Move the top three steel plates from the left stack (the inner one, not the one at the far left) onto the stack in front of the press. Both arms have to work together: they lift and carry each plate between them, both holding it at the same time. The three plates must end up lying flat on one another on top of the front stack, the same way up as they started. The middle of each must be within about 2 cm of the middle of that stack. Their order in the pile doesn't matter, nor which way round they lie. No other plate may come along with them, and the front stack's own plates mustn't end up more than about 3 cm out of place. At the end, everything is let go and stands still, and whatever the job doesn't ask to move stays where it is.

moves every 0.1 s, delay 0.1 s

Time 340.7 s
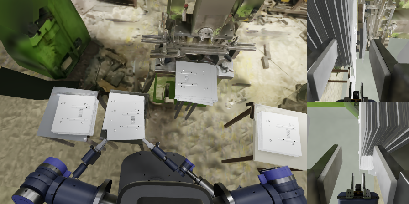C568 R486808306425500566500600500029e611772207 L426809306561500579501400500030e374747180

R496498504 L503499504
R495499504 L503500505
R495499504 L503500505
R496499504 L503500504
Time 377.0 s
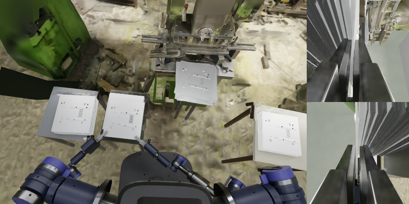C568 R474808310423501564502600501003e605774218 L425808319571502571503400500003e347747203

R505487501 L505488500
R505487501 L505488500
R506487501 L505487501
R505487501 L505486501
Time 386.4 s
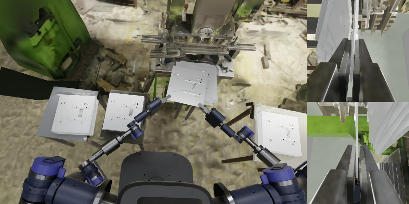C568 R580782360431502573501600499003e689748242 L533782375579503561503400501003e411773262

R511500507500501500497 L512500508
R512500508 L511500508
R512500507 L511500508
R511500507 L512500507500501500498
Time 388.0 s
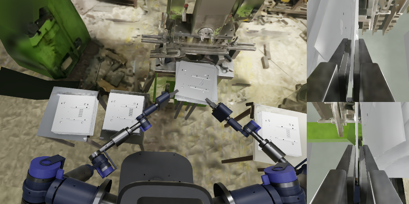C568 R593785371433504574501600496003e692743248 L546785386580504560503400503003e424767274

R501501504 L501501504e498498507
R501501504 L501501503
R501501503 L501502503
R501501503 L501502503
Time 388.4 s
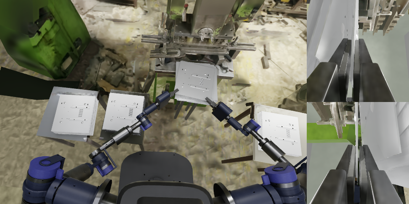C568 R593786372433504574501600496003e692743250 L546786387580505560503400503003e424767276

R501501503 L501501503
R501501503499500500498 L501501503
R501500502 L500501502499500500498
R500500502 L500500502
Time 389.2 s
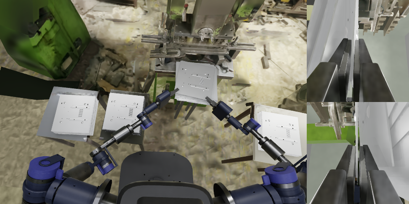C568 R594787374433504574501600495003e692743251 L547787389580505560503400504003e425766278

R500500502 L500501502
R500501503 L500500502499500500498
R501501502 L501500502
hold
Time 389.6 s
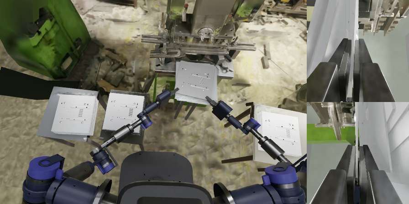C568 R594787375433504574501600495003e691744252 L547787390580506560504400505003e426765279

R500500502 L500501501
hold
hold
hold
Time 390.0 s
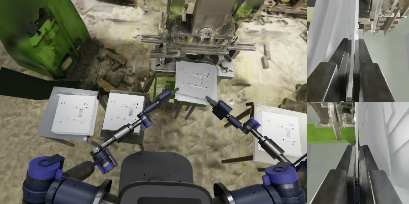C568 R594787375433504574501600495003e693742253 L547787390580506560503400505003e425765280

hold
R500495501496502494527 L501495501497500506528
R500491503493505487527 L502490502495501512528
R503494503493505484513 L500494501495501515512
R503500501490505486500 L498500501493500516500
R504501501488505486500 L499502500491501516500
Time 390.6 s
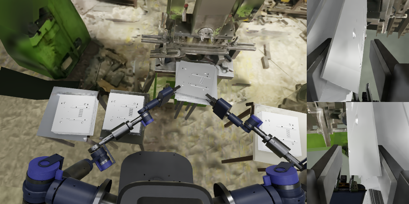C568 R594785376441527576514596477029e698733258 L548785390577527558521404518031e423763286

R504501502488504486500 L499502500491501515500
R505500502491503488500 L497501500493501514500
R505499500492503490500 L496500499494501512500e498483526
R506500495496501493500 L493500496498501507500e491492514
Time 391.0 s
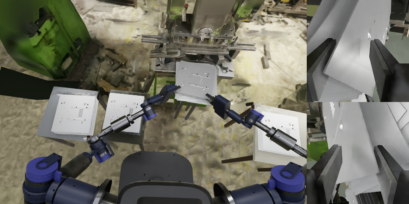C568 R595786376450546573524589460029e702723266 L548786390570547553536412531031e421758295

R508499491501499497500e504503486 L489499494502502503500
R510501489e505505481 L488501492
R509504487 L488502492
R509502488 L489501492
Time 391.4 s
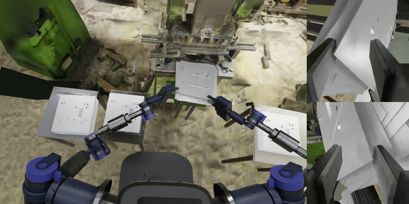C568 R598786372452549573525587457029e703722264 L544785387569550552539414532031e417757297

R509502488 L488501492
R509501489 L488502492
R509501489 L488502493
R508497490503499499500 L491497494503501500500
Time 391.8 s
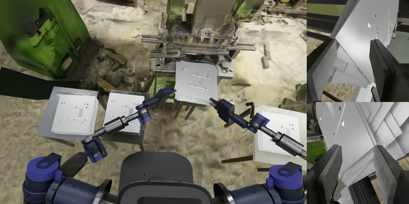C568 R601786366452549573525587457029e706720258 L539784383570550552539413531031e412760294

R506493491505499500500 L493493496505501498500
R505492490506499500500e503503479 L494492496505501497500
R504495492504499499500e502504483 L495495497504501499500
R502495494502499499500 L497494499503501500500
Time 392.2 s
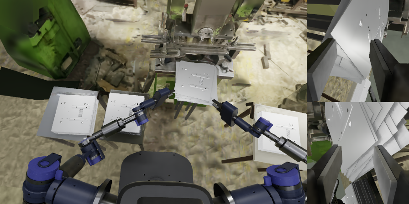C568 R604782363452544576523590462029e708719252 L537781381572544553534410528031e408762291

R502490495503499499500 L498489499503501500500
R502488495504499499500 L497488499503501500500
R502490496503499499500 L497489500503501500500
R502489497 L498489500503501501500
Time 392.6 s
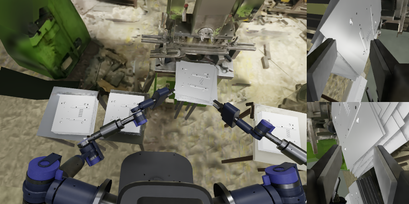C568 R603777361450541577520591464029e709718249 L536776381574541554532409526031e407763290

R502488498502499498500 L499488500
R501487498502499498500 L499488501
R501487498501499497500 L499487501
R501489499501499497500 L499489501
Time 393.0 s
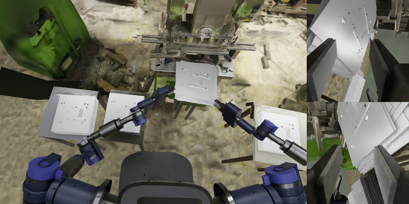C568 R603771360450540577520591465029e710715248 L536771380574541554532409525031e407762291

R501490499502499498500e501500494 L499491501
R501496499502499498500e500503493 L499496501
R501502499
R501501500501499497500
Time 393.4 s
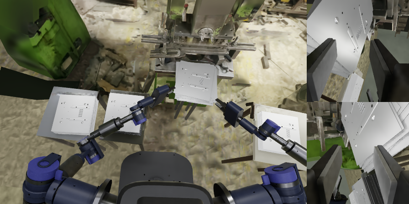C568 R603768360450540577520592465029e711714247 L536768380574540554531409525031e407762292

R501501500501499497500
hold
hold
hold
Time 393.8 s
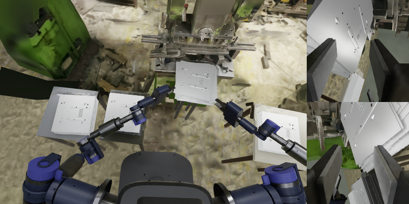C568 R603768359450540577521592466029e710714247 L536768380574541554532409524031e407762292

hold
L498502498e500502496
L492507493499499498500e495508486
L483513487498498495500e488515473
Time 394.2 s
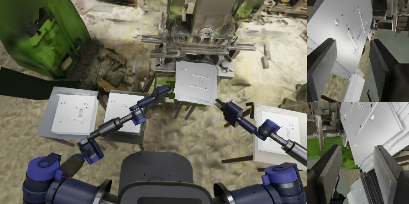C568 R603768359450540577522592466029e710714247 L534769380574540555531408525031e405764288

L472519482497497493500e482519459
L461524478497495493500e477521447
L450527474498494493500e473520436
L438528472498492493500e469515426
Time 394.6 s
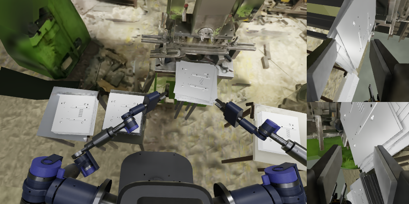C568 R603769359450540577522591466029e710714247 L521776373574534557521407529031e397770272

L428527470498490494500e467508419
L419525467500489496500e466500415
L413521464501489498500e465490413
L410516462502489500500e466481416
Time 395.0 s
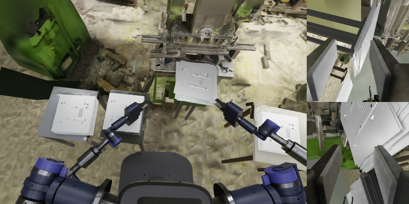C568 R603769359450540577522591466029e710714247 L484786359566528570508405531031e380770234

L411510461502489502500e469473420
L416504461503490505500e472467428
L424498464503491506500e476464437
L435494467503493507500e480464448
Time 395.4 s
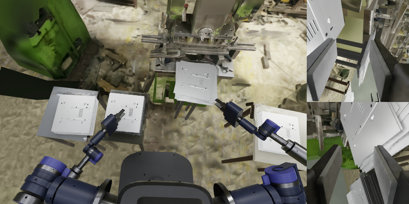C568 R603769359450540577522591466029e710714247 L451787347555527579508404527031e368761207

L448493472502495506500e484468459
L463494480502497505500e489475471
L480496488501499503500e494485484
L493499495e498494494
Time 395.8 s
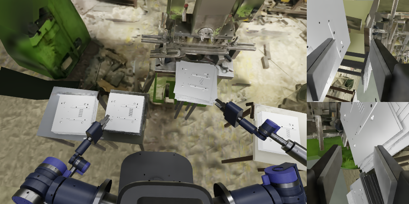C568 R603769359450540577522591466029e710714247 L430784337547528584514404523031e361749191

hold
hold
hold
hold
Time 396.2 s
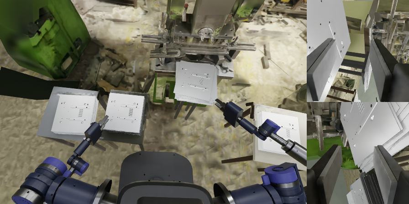C568 R603769359450540577522591466029e710715247 L430784337547528584514404524031e361748190

R498502500e499503500
R492506502501499501500e495511501
R483511504501498502500e489523503
R473517505501498503500e483534504
R464522505502497504500e475543505
R455526504502496504500e468550504
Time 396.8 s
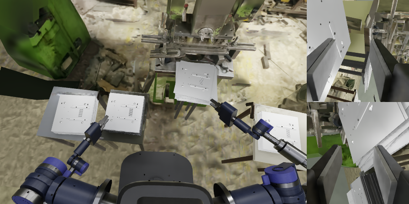C568 R593776362446537576521593470029e702729249 L430784337547528584514404524031e361748190

R446530501502496505500e460554504
R436531497502496505500e452556503
R427530493502495504500e444556501
R418528488502494505500e437553498
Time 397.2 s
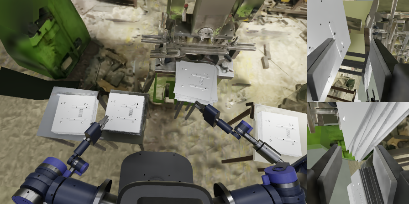C568 R571788363441532574519595474029e686748250 L430784337547528584514404524031e361748190

R411525482502494505500e431549495
R406520476502494504500e427543492
R403514471503494504500e425535490
R403507466503494505500e426527488
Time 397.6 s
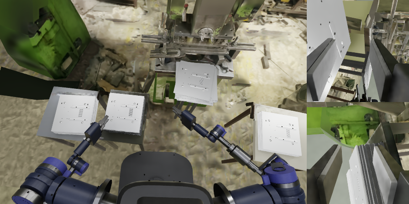C568 R528799355432524569515597481030e653769248 L430784337547528584514404524031e361748190

R405500463503493504500e428520486
R411493462503493503500e433513486
R420489462502494504500e440508486
R430487465503495503500e448503487
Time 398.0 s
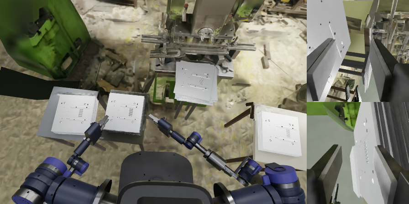C568 R489797340424517563514598489030e625776244 L430784337547528584514404524031e361748190

R444486470502496503500e458501489
R459487477502497502500e470499492
R477492487e483499496
R491497495e494500499
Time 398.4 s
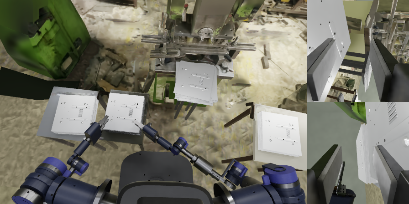C568 R471792331421513560510599491030e611776241 L430784337547528584514404524031e361748190

hold
hold
hold
hold
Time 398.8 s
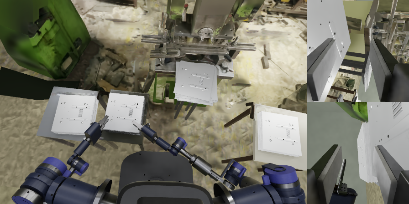C568 R471792331421513560511599492030e609776240 L430784337547528584514404524031e361748190

R500503501499500499500 L500506500
R500506501498501498500 L500512500
R500507501498502498500 L500513501
R499508500498501498500 L500513501
R498508500499501498500 L500513500
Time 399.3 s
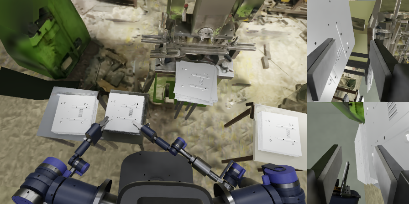C568 R470795331422517561513599489030e607776238 L429789337547528584514404524031e361748190

R499507500499502497500 L500513500
R499507500498502497500 L500514501
R499507500498501498500 L500513501
R499507500498501498500 L500513500
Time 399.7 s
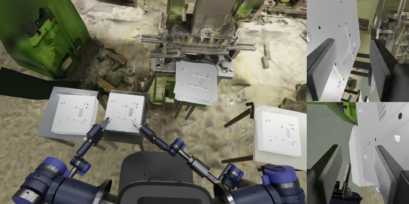C568 R470798332425521562517598487030e604775235 L429795337547528584514404524031e362750191

R499508500498502498500 L499514500
R499508500498502498500 L500513501
R499507500 L500512501
R499506501499501499500 L500511500
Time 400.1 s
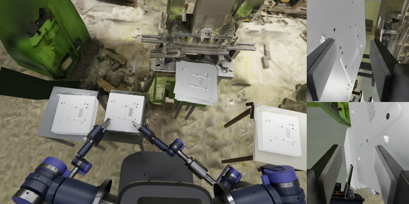C568 R470801332427525563519597484030e601775233 L429800337547528584514404524031e363751192

R500507501 L500510500
R500506500 L500507500
R500507500 L500505500
R500506499 L500504500
